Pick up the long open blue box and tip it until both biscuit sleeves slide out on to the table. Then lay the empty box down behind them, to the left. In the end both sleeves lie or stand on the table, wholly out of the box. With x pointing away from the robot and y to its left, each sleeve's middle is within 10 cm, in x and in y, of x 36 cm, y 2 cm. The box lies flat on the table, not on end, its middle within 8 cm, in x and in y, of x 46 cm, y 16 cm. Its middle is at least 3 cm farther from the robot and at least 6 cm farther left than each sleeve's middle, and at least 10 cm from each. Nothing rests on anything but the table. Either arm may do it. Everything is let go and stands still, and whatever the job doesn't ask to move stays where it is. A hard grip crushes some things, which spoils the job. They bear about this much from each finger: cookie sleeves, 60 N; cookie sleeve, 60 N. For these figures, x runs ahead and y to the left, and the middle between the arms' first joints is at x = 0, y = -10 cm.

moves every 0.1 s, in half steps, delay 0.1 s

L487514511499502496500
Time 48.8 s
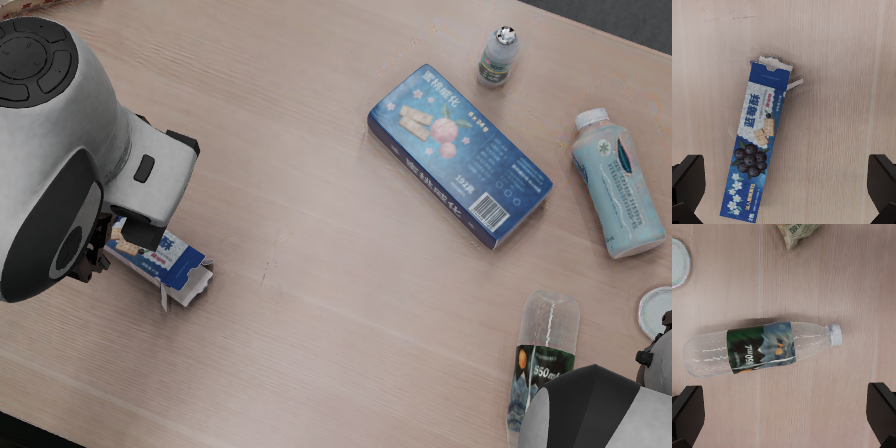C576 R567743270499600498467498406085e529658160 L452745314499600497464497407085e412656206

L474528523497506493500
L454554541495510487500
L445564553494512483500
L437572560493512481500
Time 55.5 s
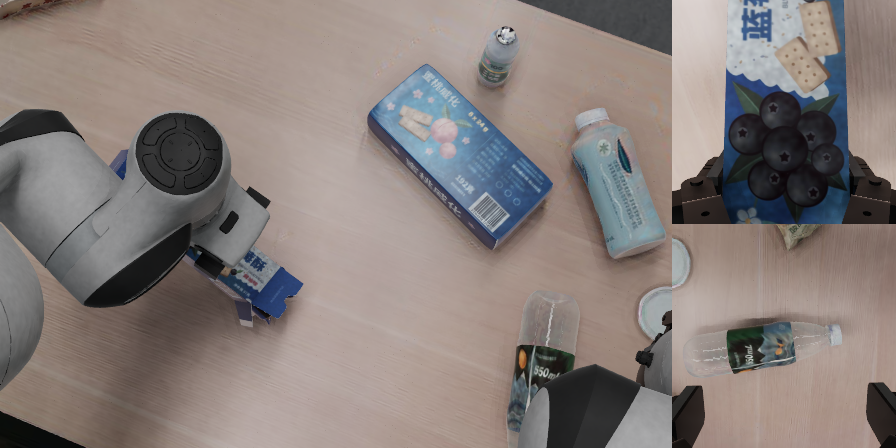C576 R567743270499600498467498406085e529658160 L458790326483598511444500417050e426649245

L495496504
L496496501
hold
hold
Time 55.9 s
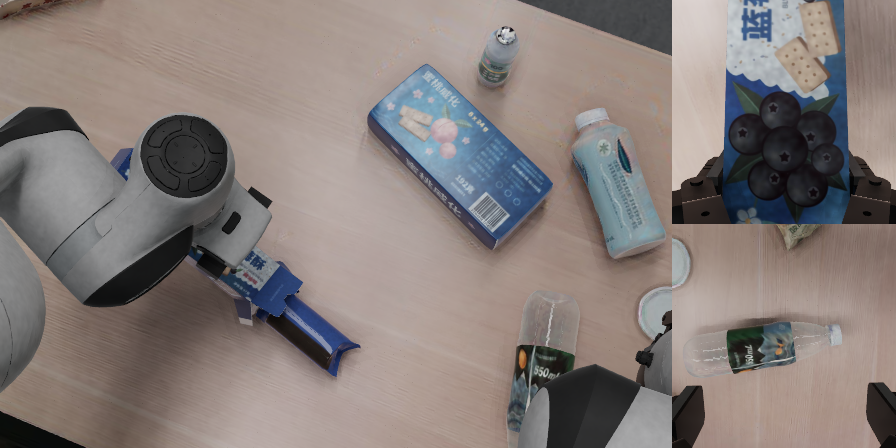C576 R567743270499600498467498406085e529658160 L458789326483598512444500417050e426649245

hold
hold
hold
hold
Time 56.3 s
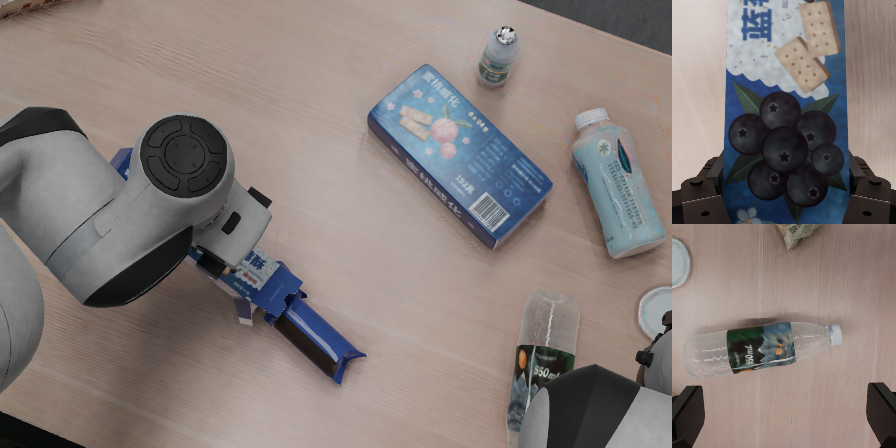C576 R567743270499600498467498406085e529658160 L458789326483598512444500417050e426649244

L486498509
L472498517
L454498531
L446498538
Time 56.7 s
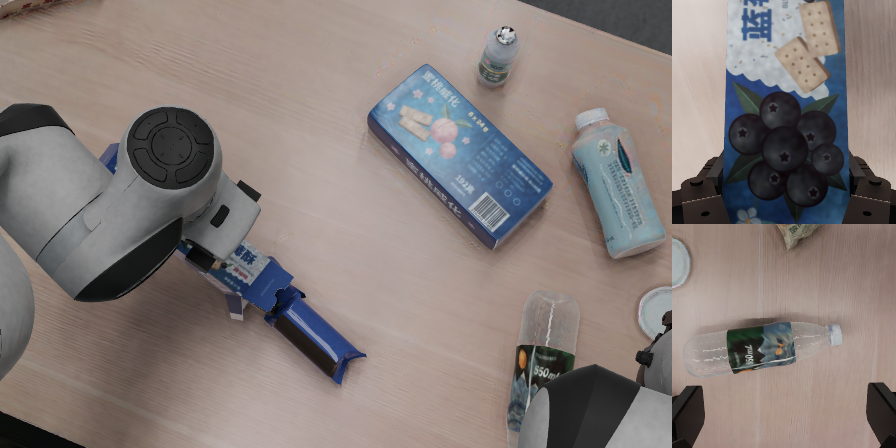C576 R567743270499600498467498406085e529658160 L454789328483598512444500417050e425649245

L444500543
L444504543
L446502544497502497490
L447496546493500494490
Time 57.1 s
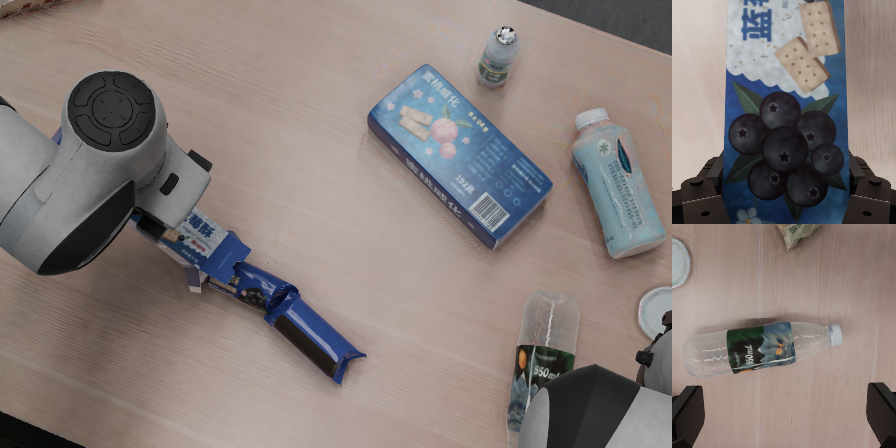C576 R567743270499600498467498406085e529658160 L442788336483598511444500417050e424649248

L460494537495500493490
L488508537491498486490
L511524541485496478490
L527534554482496470490
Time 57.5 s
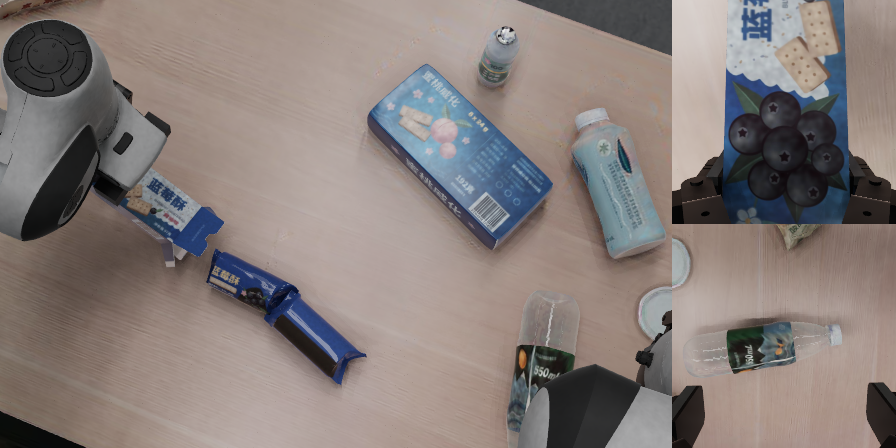C576 R567743270499600498467498406085e529658160 L436788343491599506445500416050e425650253

L535534553482494470490
L546534547482494470490
L544534547482494470490
L534540545484496474490
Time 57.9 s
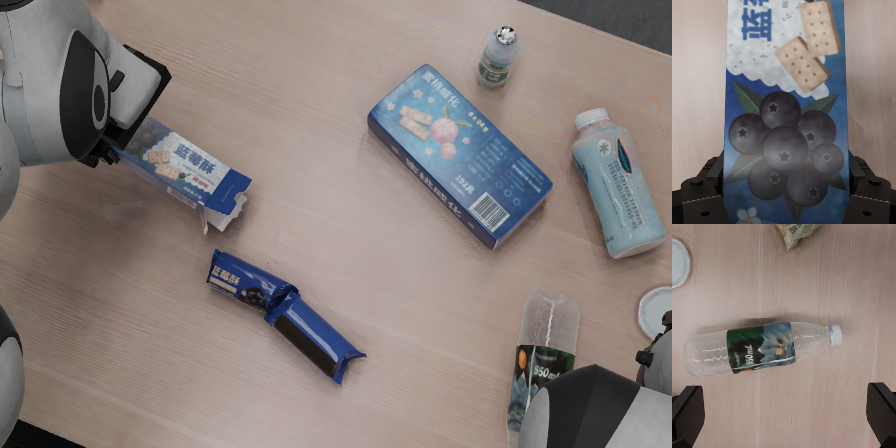C576 R567743270499600498467498406085e529658160 L444795353513599493450500414050e431656269

L526540535488496479490
L521532526492496486490
L515530516495500491490
L507528508496500495490
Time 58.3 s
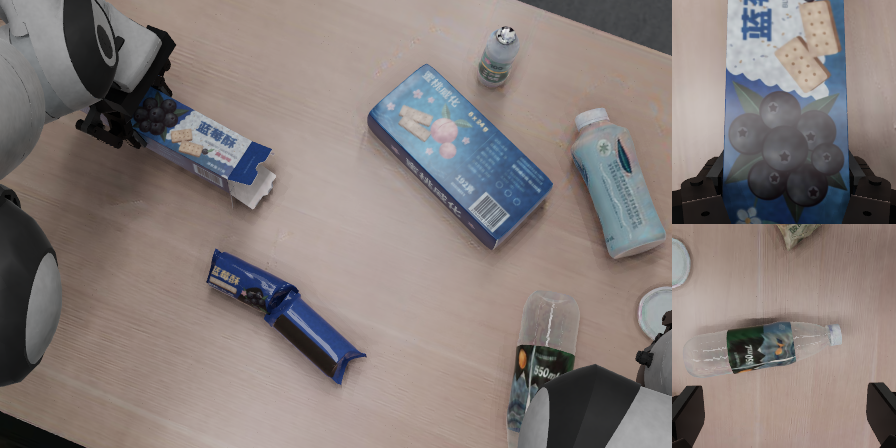C576 R567743270499600498467498406085e529658160 L449803359526595485452500412050e433662282

L503528507
L501522508499500498490
L503518507
L502518506499500498490
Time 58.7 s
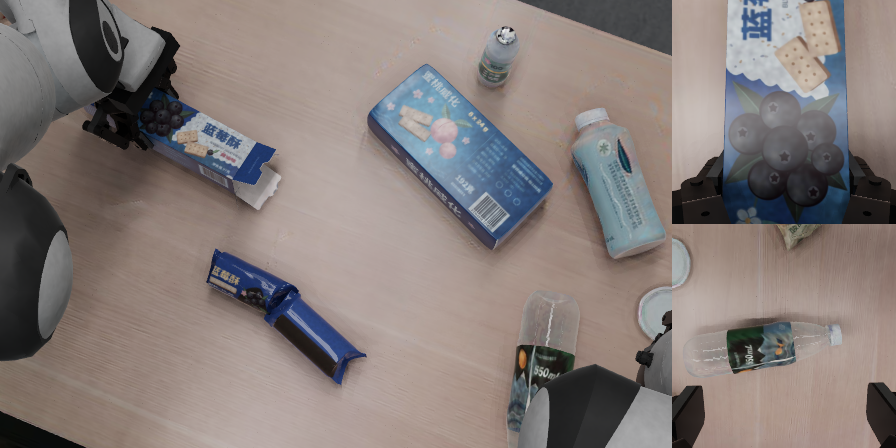C576 R567743270499600498467498406085e529658160 L450807360528595484452499413050e434665286

L502518506
L500518506501500497490
L502516506
L500512504
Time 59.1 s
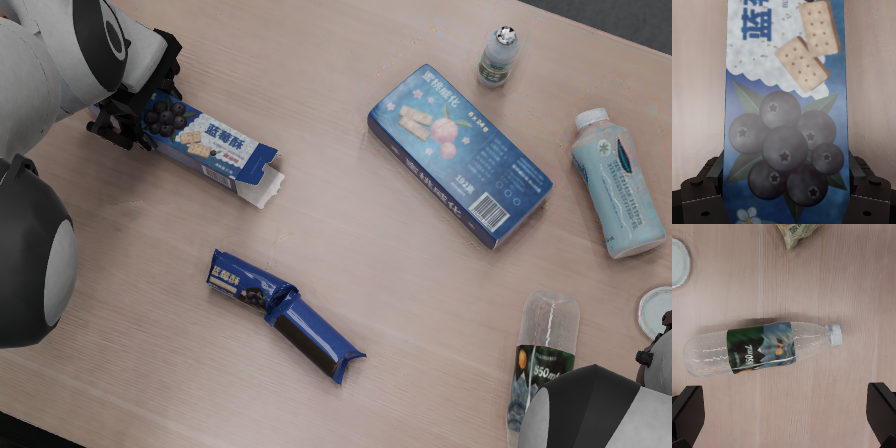C576 R567743270499600498467498406085e529658160 L451810361529594484451500413050e434667288

L500506504
L499504503
L499504503
L498504501
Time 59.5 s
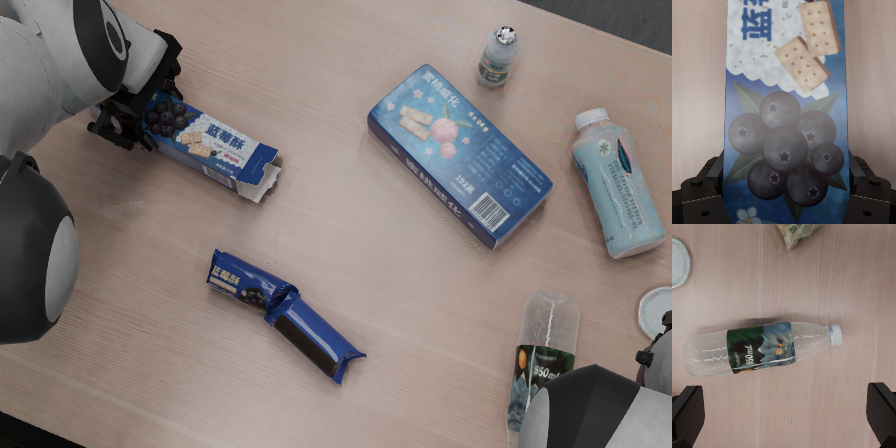C576 R567743270499600498467498406085e529658160 L451811361529594484451500413050e434667289

hold
hold
hold
L499502503500500500535
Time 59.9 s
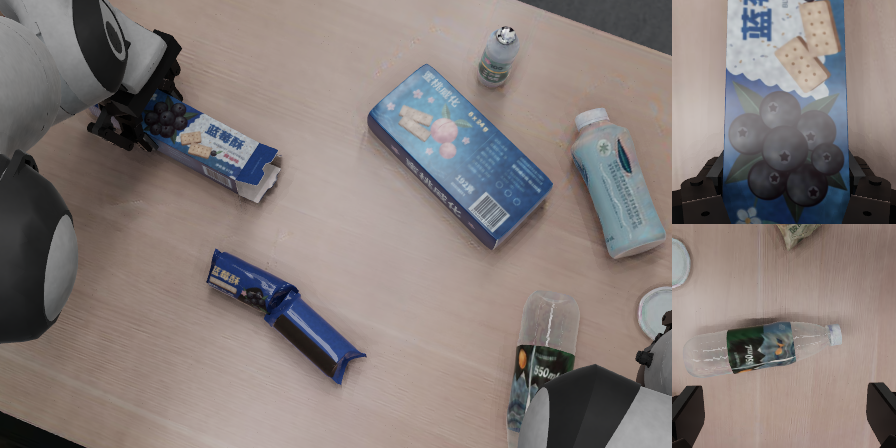C576 R567743270499600498467498406085e529658160 L451811361529594484451500413050e434667289

L499500503500500500535
L499500503500500500535
L501498497497500499527
L493470503497500499518
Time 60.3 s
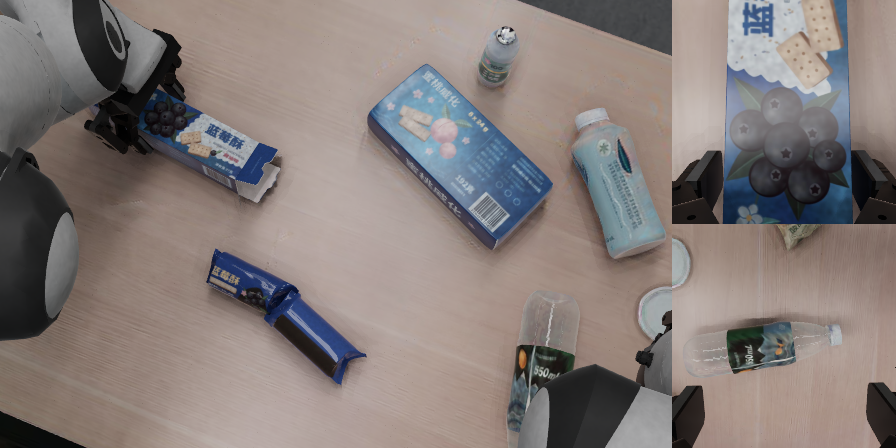C576 R567743270499600498467498406085e529658160 L450811361529594484451500413071e433667289

L484444508500500500509
L472408515
L468394512
L470406511
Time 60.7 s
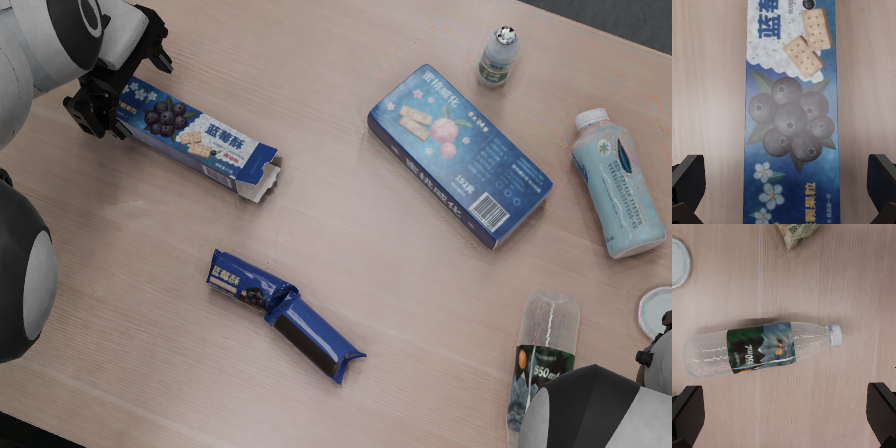C576 R567743270499600498467498406085e529658160 L447798364530594484451501413085e431663283

L474420510
L488464502
L497490499
L500506496
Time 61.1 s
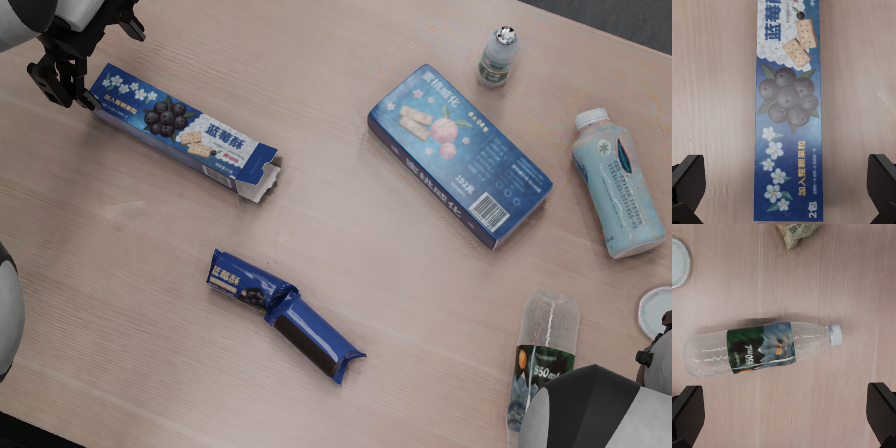C576 R567743270499600498467498406085e529658160 L442785366530594484451500413085e428659277

hold
hold
hold
hold
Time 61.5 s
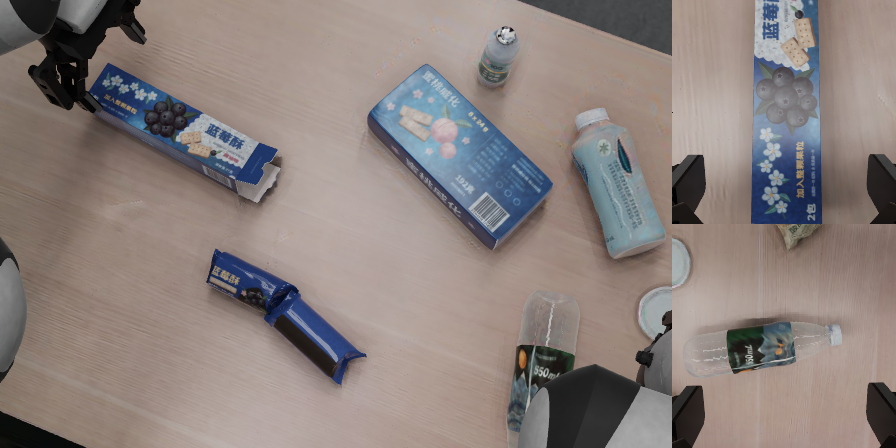C576 R567743270499600498467498406085e529658160 L442785366529594484451500413085e428659277

hold
hold
hold
hold
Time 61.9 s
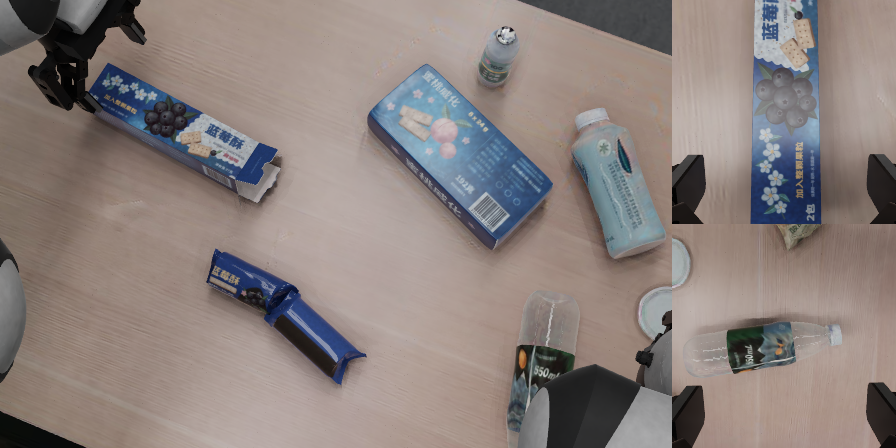C576 R567743270499600498467498406085e529658160 L442785366529594484451500413085e428659277

hold
hold
hold
hold
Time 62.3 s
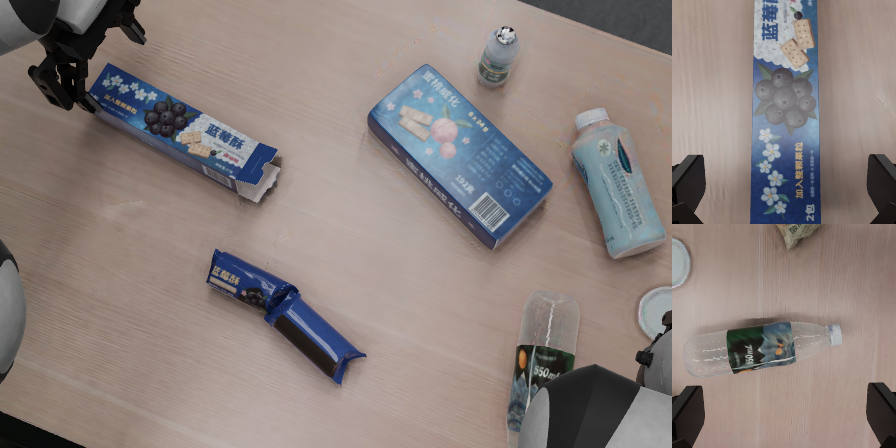C576 R567743270499600498467498406085e529658160 L442785366529594484451500413085e428659277

hold
